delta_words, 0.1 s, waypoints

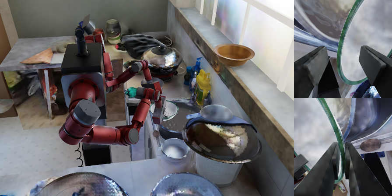R 87 1021 1276, 13 89 43, -26 45 -85, 7. L 60 1016 1421, 29 88 -37, 54 -47 -70, 51. Camera 1134, 0 56 83, 100 0 0

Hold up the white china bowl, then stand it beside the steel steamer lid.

R left 1 up 1 tipaway 0 close 7 L left 6 up 17 away 7 tipaway 0 open 27
